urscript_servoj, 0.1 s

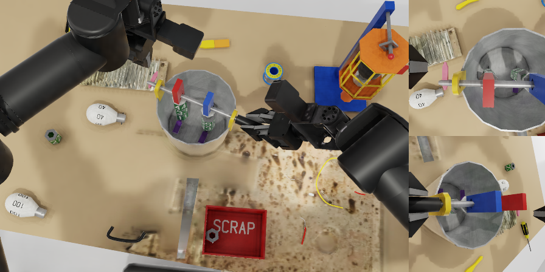R joints -41 -47 46 -113 -37 52 36, 448 -70 183, 18 69 -70, 95 -31 -6, 21. L joints -84 31 -87 -74 -6 25 -89, 553 170 222, -6 2 -100, -95 30 6, 0. Camera 159 1 1087, 27 3 -96, 10 -99 0
servoj([-0.7089, -0.8169, 0.8098, -1.9737, -0.6416, 0.9009, 0.6261]) # right
rq_move(204) # right
servoj([-1.4661, 0.5370, -1.5212, -1.2927, -0.1108, 0.4449, -1.5535]) # left
rq_move(255) # left

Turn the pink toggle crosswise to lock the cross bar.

servoj([-0.7058, -0.8185, 0.8093, -1.9737, -0.6406, 0.8984, 0.6255]) # right
rq_move(172) # right
